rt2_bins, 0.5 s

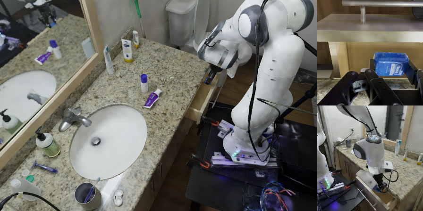R 222 -356 -19, 17 -1 -99, 14 99 1, 51. Camera 213 603 1000, 19 -55 -81, -95 -32 0

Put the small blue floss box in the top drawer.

0 128 127 110 128 128 127 224
